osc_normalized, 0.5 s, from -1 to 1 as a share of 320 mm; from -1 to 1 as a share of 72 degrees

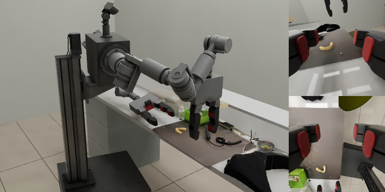R 418 -539 149, 1 0 -100, -97 -23 -1, 105. L 378 -145 72, 19 -98 -6, -94 -16 -30, 106. Base. Camera -341 -1734 848, 33 88 -34, 94 -35 0

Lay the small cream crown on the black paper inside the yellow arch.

[0.000, 0.000, 0.000, 0.000, 0.000, 0.000, -0.99, -0.007, -0.019, -0.101, -0.018, 0.198, 0.065, -1.00, 0.000, 0.000, 0.000]
